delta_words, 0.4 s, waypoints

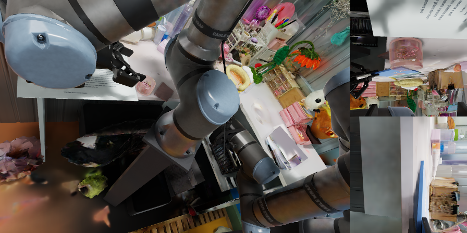R 397 435 477, -31 26 91, -8 -96 25, 11. L 67 350 428, 79 37 49, -51 -3 86, 88. Camera 833, 38 71 60, 88 -47 0

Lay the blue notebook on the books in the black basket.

R right 7 up 71 near 13 tipaway 0 close 11
